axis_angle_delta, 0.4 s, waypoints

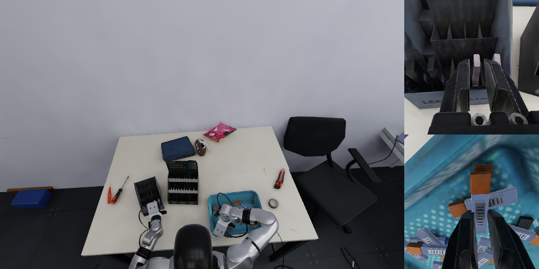R 203 -138 31, -1 0 -100, 51 86 -1, 15. L 331 232 65, 91 22 -35, 23 -97 -1, 15. Camera -92 -32 1077, 67 -2 -75, -7 -100 -3

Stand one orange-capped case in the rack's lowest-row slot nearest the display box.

right position: 0.0 0.0 0.4; gripper: 0.0
left position: -1.0 -0.3 0.9; rotation: -0.93 -0.26 0.26 0.1; gripper: 1.5
